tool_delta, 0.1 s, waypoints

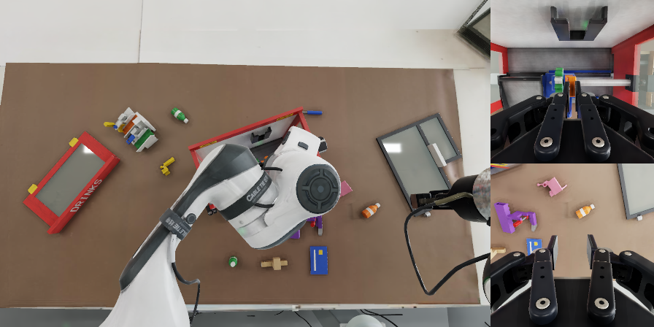R 381 555 6, 1 100 -1, 100 -1 6, 36. L 76 701 106, -9 96 25, 94 0 35, 9. Camera 890, 2 99 14, 100 -2 0

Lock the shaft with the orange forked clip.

R502500496501501500500 L498495501500500499491
